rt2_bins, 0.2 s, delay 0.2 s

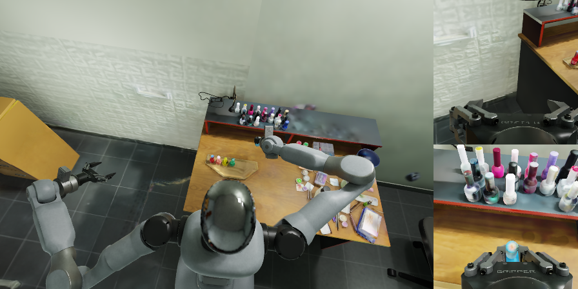R 595 -186 210, 63 4 -77, 6 -100 0, 18. L 302 586 280, 70 -40 -59, -49 -87 1, 102. Camera -145 31 1321, 52 2 -85, 8 -100 2

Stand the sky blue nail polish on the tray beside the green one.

0 106 152 105 128 129 137 255 128 128 128 128 128 128 0
